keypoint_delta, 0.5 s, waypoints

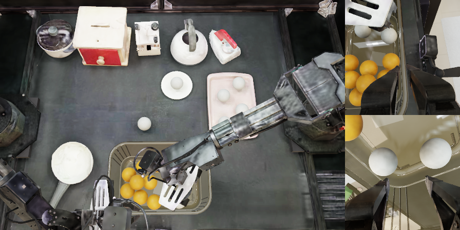R 54 814 94, 19 97 -15, 48 4 88, 48. L -77 741 34, 70 71 8, 2 9 -100, 7. Camera 867, 1 93 35, 100 -1 0

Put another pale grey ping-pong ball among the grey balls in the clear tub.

R470404545476505509496502507 L500500500500499507500501494
